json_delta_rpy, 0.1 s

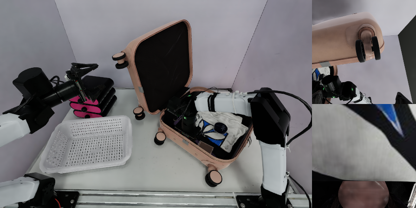R 275 -143 63, 8 -11 -99, -66 -75 3, 57. L 303 227 380, 65 -75 10, -12 2 99, 88. Camera -174 15 670, 75 0 -66, 1 -100 2

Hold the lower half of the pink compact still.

{"right": {"position": {"x": -1.9, "y": -1.9, "z": 22.9}, "rotation": {"roll": 2.4, "pitch": -1.8, "yaw": 0.0}, "grip": 0.55}, "left": {"position": {"x": -7.6, "y": -2.5, "z": -2.3}, "rotation": {"roll": 5.3, "pitch": -6.4, "yaw": -0.3}}}
